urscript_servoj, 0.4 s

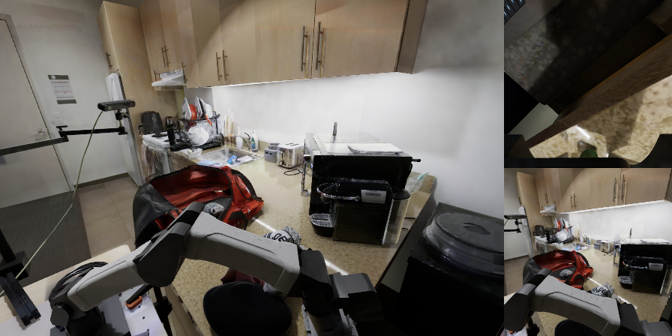R joints -49 151 130 -52 -12 88, 428 -380 174, 34 -9 -94, -65 70 -30, 47. Camera 83 -510 689, 63 70 -35, 73 -68 -4
servoj([-0.8622, 2.6282, 2.2639, -0.9077, -0.2074, 1.5323])
rq_move(94)

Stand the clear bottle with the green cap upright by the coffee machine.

servoj([-0.8580, 2.6264, 2.2706, -0.9113, -0.2231, 1.5266])
rq_move(93)
